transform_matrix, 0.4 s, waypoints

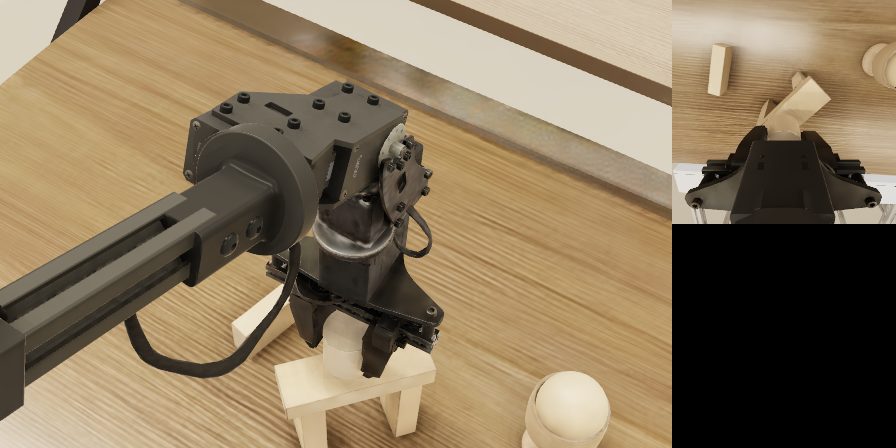R 250 -11 113, -1 1 -100, 4 -100 -1, 29. Camera 3 -154 576, 53 32 -79, 53 -85 0
matrix: 0.999 0.039 -0.013 0.250 0.039 -0.999 0.009 -0.011 -0.013 -0.009 -1.000 0.113; gripper: 0.029

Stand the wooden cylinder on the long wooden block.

matrix: 0.999 0.037 -0.024 0.250 0.037 -0.999 0.006 -0.014 -0.024 -0.007 -1.000 0.113; gripper: 0.000
